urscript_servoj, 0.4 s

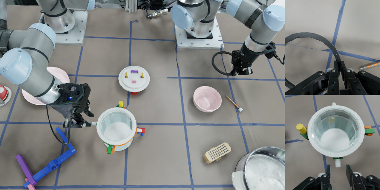R joints 89 -70 104 -129 -66 -81, 588 -136 127, 7 41 -91, 98 -17 -1, 34. L joints -51 -81 -142 -46 90 -65, 330 471 75, 0 0 -100, 97 24 0, 9. Camera 876 14 801, -50 5 -86, 1 100 5
servoj([1.5601, -1.2251, 1.8227, -2.2513, -1.1490, -1.4056]) # right
rq_move(156) # right
servoj([-0.8895, -1.4089, -2.4832, -0.7999, 1.5682, -1.1307]) # left
rq_move(228) # left

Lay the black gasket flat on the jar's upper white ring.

rq_move(157) # right
servoj([-1.1549, -1.6200, -2.1461, -0.9315, 1.5634, -1.5507]) # left
rq_move(254) # left
